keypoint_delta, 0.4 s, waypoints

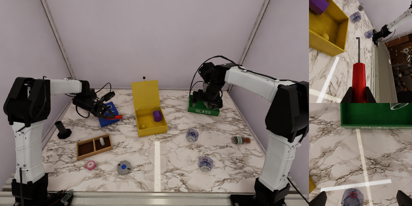R 264 493 562, -2 96 26, 98 7 -18, 94. L -189 502 488, 91 32 -26, 14 -83 -54, 18. Camera 643, 1 65 76, 100 -2 0

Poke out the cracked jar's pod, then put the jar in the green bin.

R452526445507515471505503427 L500500500498515510503485490
